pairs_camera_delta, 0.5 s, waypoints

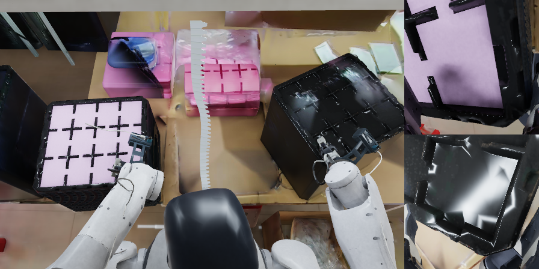R 410 57 939, 23 -30 93, 64 77 9, 112. L -229 119 969, -30 0 95, 92 28 29, 113. Camera 1216, -1 -42 -91

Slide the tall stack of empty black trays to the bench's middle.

R: position x=-16 y=-4 z=+2 rotation rx=-0.2 ry=-0.2 rz=-0.5 grip=-5 | L: position x=-18 y=-4 z=+0 rotation rx=+1.1 ry=-1.4 rz=+0.1 grip=-5
